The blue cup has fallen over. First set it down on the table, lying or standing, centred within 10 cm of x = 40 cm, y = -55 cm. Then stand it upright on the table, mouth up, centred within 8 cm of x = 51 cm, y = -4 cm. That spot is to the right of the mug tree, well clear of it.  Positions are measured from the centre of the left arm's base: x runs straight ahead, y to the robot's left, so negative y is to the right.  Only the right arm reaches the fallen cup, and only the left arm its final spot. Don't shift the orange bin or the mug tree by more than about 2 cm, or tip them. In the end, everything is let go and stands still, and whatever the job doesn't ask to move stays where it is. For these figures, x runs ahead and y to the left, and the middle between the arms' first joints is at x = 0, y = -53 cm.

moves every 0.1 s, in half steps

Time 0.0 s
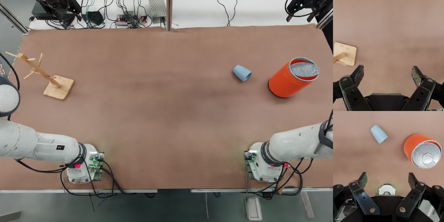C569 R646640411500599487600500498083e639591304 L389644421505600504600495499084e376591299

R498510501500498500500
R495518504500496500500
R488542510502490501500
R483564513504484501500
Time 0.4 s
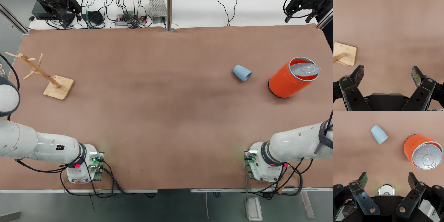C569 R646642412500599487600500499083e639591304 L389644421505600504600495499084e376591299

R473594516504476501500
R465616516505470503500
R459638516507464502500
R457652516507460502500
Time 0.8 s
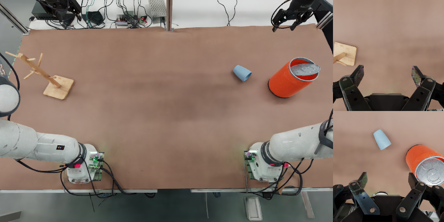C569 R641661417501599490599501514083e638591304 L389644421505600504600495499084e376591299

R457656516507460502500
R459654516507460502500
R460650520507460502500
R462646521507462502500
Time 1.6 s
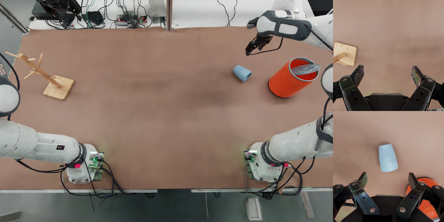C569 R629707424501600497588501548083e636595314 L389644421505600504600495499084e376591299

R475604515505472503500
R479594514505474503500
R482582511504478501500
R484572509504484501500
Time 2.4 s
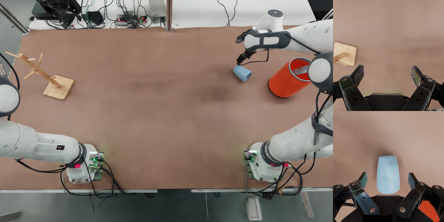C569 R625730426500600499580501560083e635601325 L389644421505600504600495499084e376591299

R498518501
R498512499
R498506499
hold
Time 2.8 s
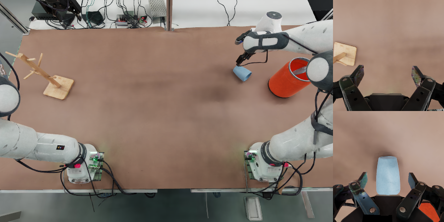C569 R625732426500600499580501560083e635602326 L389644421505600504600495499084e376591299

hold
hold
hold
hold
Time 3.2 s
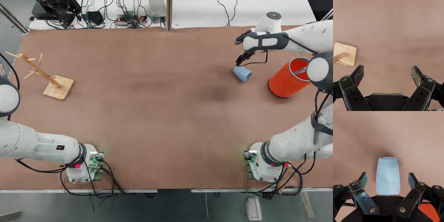C569 R625732426500600499579501561083e635602326 L389644421505600504600495499084e376591299

hold
hold
R502496499
R502496499
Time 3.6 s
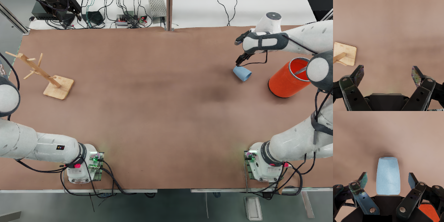C569 R625733426500600500579501561083e635602326 L389644421505600504600495499084e376591299

R502496499
R502496499
R502496499
R502496499
R502496499
R499496498
R499496498
R499496498
hold
R499502498
R499510498
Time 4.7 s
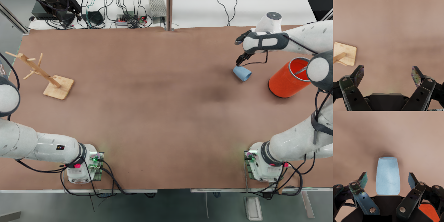C569 R625732426499600500579501561083e635602326 L389644421505600504600495499084e376591299

R499524496
R501540496
R501554498
R500564500
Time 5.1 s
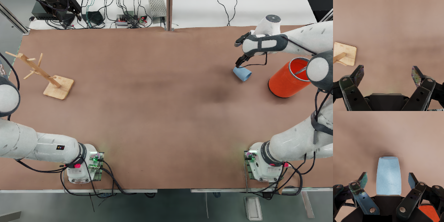C569 R625736425499600500579500561083e635603327 L389644421505600504600495499084e376591299

R499566504
R500564506
R500560508
R500558508
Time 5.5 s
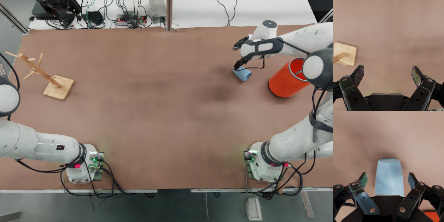C569 R625742425499600500579501561083e635605330 L389644421505600504600495499084e376591299

R503556503
R506554500
R506544500
R509538495
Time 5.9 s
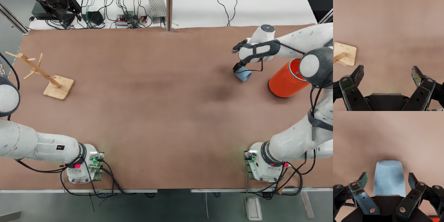C569 R625748424499600500579501561083e635607333 L389644421505600504600495499084e376591299

R510532493
R512530490
R510528491
R510528491
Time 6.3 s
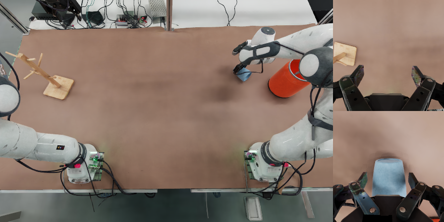C569 R627751423499600500579501561083e635608334 L389644421505600504600495499084e376591299

R510528493
R509526495
R507524496
R506522498
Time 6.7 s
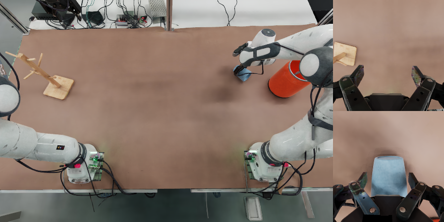C569 R628752421499600500579501561083e636608334 L389644421505600504600495499084e376591299

R504520501
R502518501
R503518503
R503518503
R503518503
R503518503
R503518503499500498460
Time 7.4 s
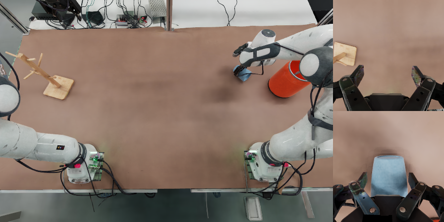C569 R628753421499600500579501561083e636608334 L389644421505600504600495499084e376591299

R503516503499500498460
R501512504499500498460
R501506504499500498460
R501506504499500498460
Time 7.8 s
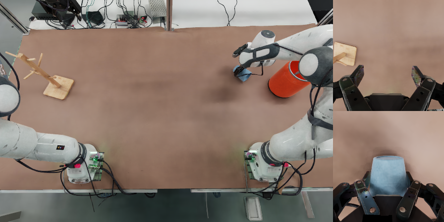C569 R628754421499600500579501561071e636608334 L389644421505600504600495499084e376591299

R501506504499500498460
R501506504
R501506504
R501506504
R501506504
R501506504
R501506504
R501506504
R501506504
R501506504
R501506504
R501506504
R501506504
R501506504
R501506504
R501506504
R501506504
R501506504
R501496504
R501488504
R501464504500510500490
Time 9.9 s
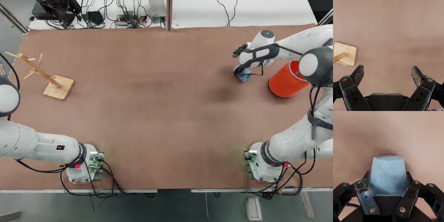C569 R628754421500600500579500561071e635608334 L389644421505600504600495499084e376591299

R501440504500518500490
R498418501500530500490
R493400491498542501490
R471398479496550501490
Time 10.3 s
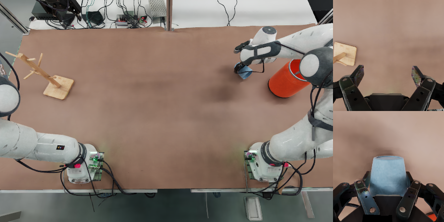C569 R629749424500600501585499552071e635607333 L389644421505600504600495499084e376591299

R451404466496554501490
R427424456497552503490
R412442446499548502490
R417458442497542503490
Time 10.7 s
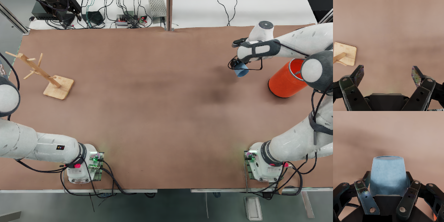C569 R618740422501600501596499527071e631603327 L389644421505600504600495499084e376591299

R418468438497540503490
R420470439497542503490
R432470444499538502490
R428470444499540502490
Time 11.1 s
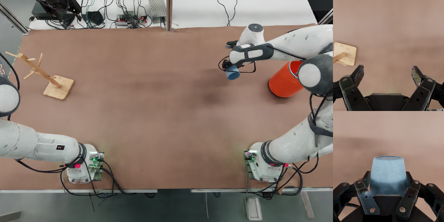C569 R605740417501600500600499508071e627602325 L389644421505600504600495499084e376591299

R426470444499544502490
R433470448501540502490
R429470447501540502490
R427470448501542502490
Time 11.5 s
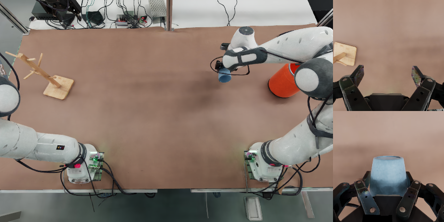C569 R593741412501600499599499489071e623602323 L389644421505600504600495499084e376591299

R436470452501538502490
R432470451501540502490
R430472451502542501490
R439472455502538501490
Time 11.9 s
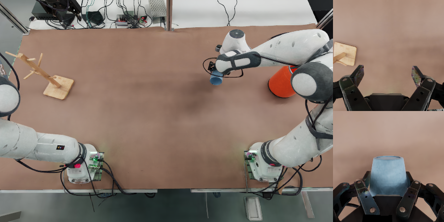C569 R581741407500600499595500469071e619602322 L389644421505600504600495499084e376591299

R433472455502540501490
R429472456502542501490
R437472462502538501490
R433472463502538501490
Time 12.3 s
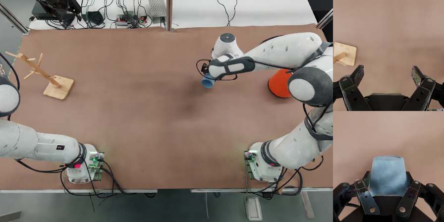C569 R570741401500600499587500452071e615602320 L389644421505600504600495499084e376591299

R428472464502542501490
R435474470502538499490
R429476470502540499490
R425480469500542500490
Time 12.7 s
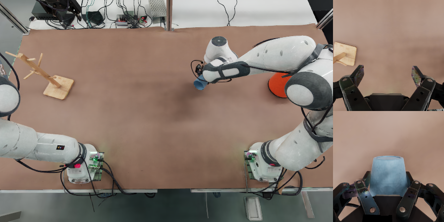C569 R558740397499600501576501435071e612602318 L389644421505600504600495499084e376591299

R434484473500538500490
R430486472498538499490
R425488471498540499490
R432488473498538499490
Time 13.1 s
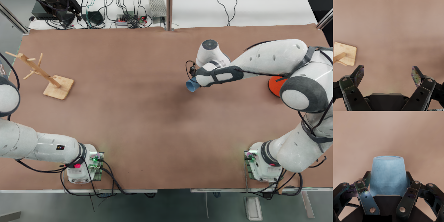C569 R547740392499600501563502422071e607603317 L389644421505600504600495499084e376591299

R427486471498540499490
R423486470497542497490
R432486473497538497490
R426486473498540499490
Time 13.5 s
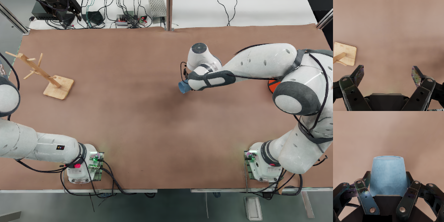C569 R535740388499600502547502411071e602606316 L389644421505600504600495499084e376591299

R423486472498542499490
R433486475496538499490
R428490473496540499490
R423494470496542499490
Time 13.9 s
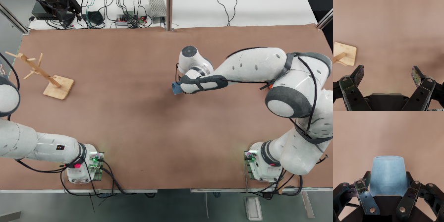C569 R525740385500600502532502405071e597608315 L389644421505600504600495499084e376591299

R432496473496538499490
R443512477496530499490
R457524481496524499490
R476520488494518500490
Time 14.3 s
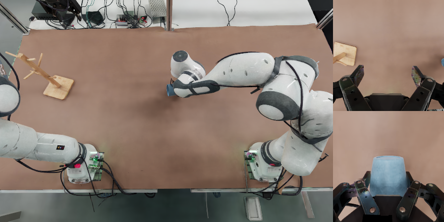C569 R516745381501600502516502401071e591613315 L389644421505600504600495499084e376591299

R485522492494512502490
R491518496495508504490
R491514496495506504490
R490510494495506505490
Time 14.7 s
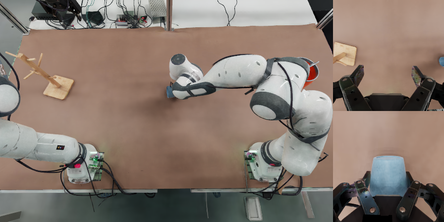C569 R516750381503600502515501401071e589616317 L389644421505600504600495499084e376591299

R488506495495506505490
R488502493496506507490
R486502494496506507490
R488496493496506507490
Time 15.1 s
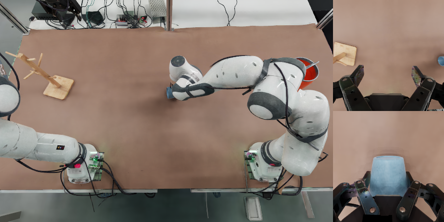C569 R516754381503600502515502401071e588618317 L389644421505600504600495499084e376591299

R488494493495506505490
R488496493495508505490
R488496493495508505490
R488498493495508505490
R488498493495506505490
R488498493495506505490
R488498493495506505490
R488498493495506505490
R488498493495506505490
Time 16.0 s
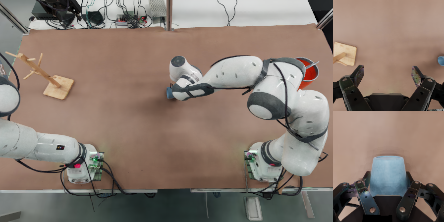C569 R516754381502600502514501401071e587618317 L389644421505600504600495499084e376591299

R488498493497506505490
R490498494
R492498494
R493498496
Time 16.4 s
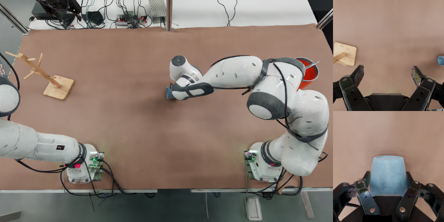C569 R515754381501600501512501401071e587618317 L389644421505600504600495499084e376591299

R493498496
R493498496
R493498496
R493498496
R495498495
R497498497
hold
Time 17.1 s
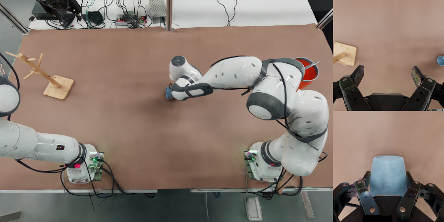C569 R514754381500600501512501401071e587618317 L389644421505600504600495499084e376591299

hold
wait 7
R501498498498500501514
R501498498498500501513
R501498498498500501513
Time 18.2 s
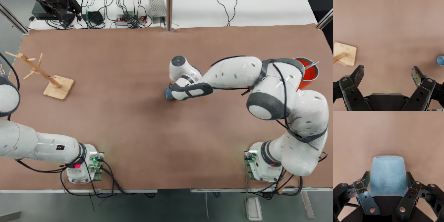C569 R514754380500600500511500401079e587618317 L389644421505600504600495499084e376591299

R502498499500498500509
R504498499
R504498501
R504498501
R505498503
R505498503
R505498503
R505498503
R505492503 L508506498500496500500
R505488503 L517510495500494500500
R505470503 L538524487498484499500
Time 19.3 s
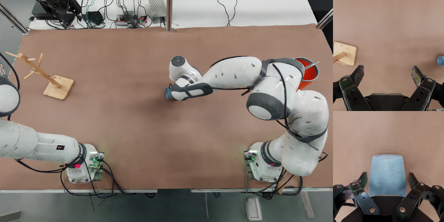C569 R514754380500600500511500401083e587618317 L390644421505600504600495499084e376591299

R505454503 L561536481497476497500
R506418500 L591556470496466495500
R510388497 L611568460496458495500
R528366496 L631580448494448493500
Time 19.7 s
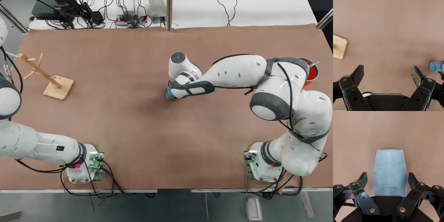C569 R512746381498600501511501401083e590615316 L402652419505600502599495516084e378591299

R546356493 L643584439493444491500
R590372493 L647586431493440490500
R632394490 L646586429495438489500
R669422487 L644586430495436489500
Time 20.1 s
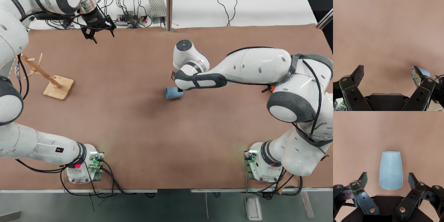C569 R517730383498600501511501401083e597607311 L422665413507600500591493541084e380591298

R689438484498498494500 L642586430493436490500
R690446481 L641584431493436490500
R684448481 L640586435493436490500
R671450481 L643588441493438490500
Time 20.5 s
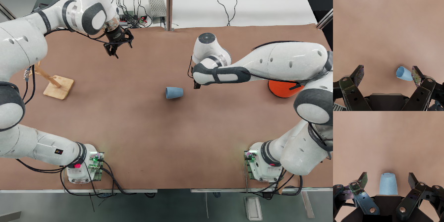C569 R543722383499600499510499401083e612597305 L447680402511599500571492570084e384591298

R663450483 L646592444491438490500
R651454484503496497500 L647594448490438488500
R641456485503496497500 L648594452490438488500
R627462485505496496500 L641590454490440488500
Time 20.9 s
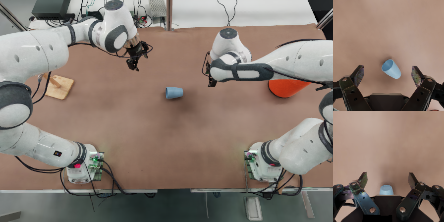C569 R560717383498600498510499400083e623592300 L466692395515599500549492587084e388593301

R617464486505496495500 L635586455489442491500
R601468484503496495500 L634584458490446493500
R589472485503494495500 L634586460491448492500
R577476484503494495500 L626582468494452493500
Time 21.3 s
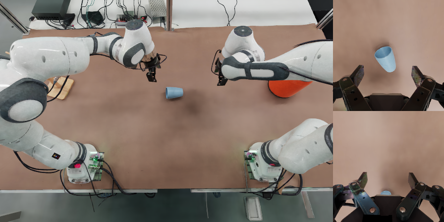C569 R573714383497600499510499400083e630590295 L487705387520598499523496597084e395596308

R567478485503496495500 L618580475495456495500
R552482485502496493500 L602576486495458497500
R544482486502496493500 L588572494497460497500
R535484486502496493500 L571566501498466499500
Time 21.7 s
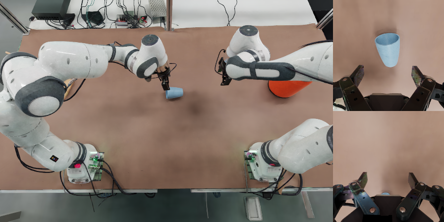C569 R577713383497600499510500400083e633589293 L504719380523597500500500600084e404603315

R534486486502496493500 L558562506500472500500
R532486487502496493500 L543554511502480499500
R532486487502496493500 L533546514502488501500
R532486489502496493500 L523536514502492501500
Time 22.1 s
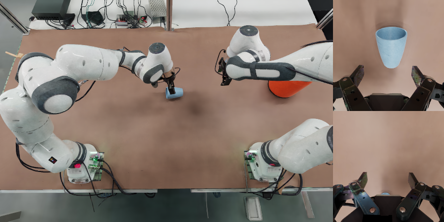C569 R578713383497600499510500401083e633589293 L510728379523597500491502600084e410607318

R532486489502496493500 L516528514504494501500
R526486489 L513518515504496501500
R522488490 L508512514504496501500
R520492490 L506504513
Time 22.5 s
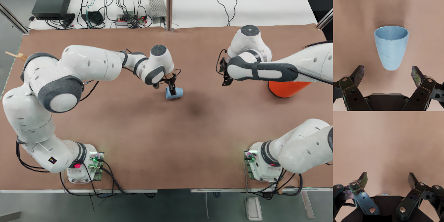C569 R579712382498600500511500401083e634589292 L511731380523597500490502600084e412609320

R521492492 L506500513505498503500e512504492
R519492493 L505500511e512502492
R519492493 L505500509
R519492495 L506498507
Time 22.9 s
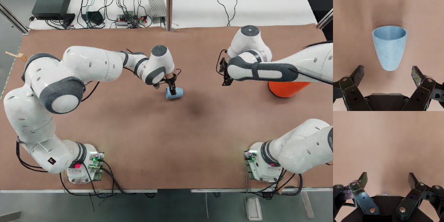C569 R579712382498600500511500401083e634589292 L512732380523597501491501600084e413610319

R519492495 L504498507
R519492495 L504498507
R519492495 L504498507
R519492493 L504498507
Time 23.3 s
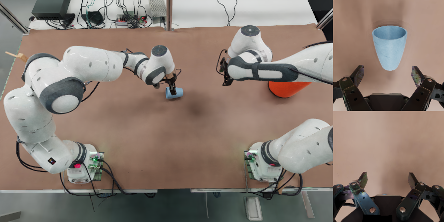C569 R580712382499600500511500401083e634589292 L512732380523597502491501600084e413610319

R515492494 L504498507
R509494493 L504498507
R505496495 L504500505
R505498495
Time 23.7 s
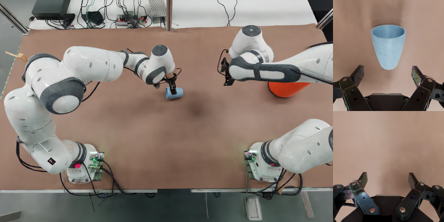C569 R581711382499600500512500401083e635589291 L512731381523597502490500600084e413610319

R503498497
R503498497
R503496497
R503496497
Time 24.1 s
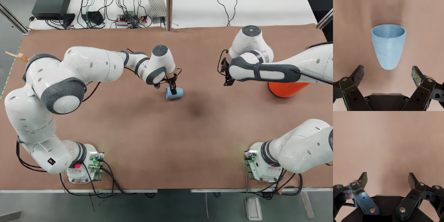C569 R581711382499600500512500401083e636589291 L512731381523597502489500599084e413610319

R503496497
R503496497
R503498497
R501498498
hold
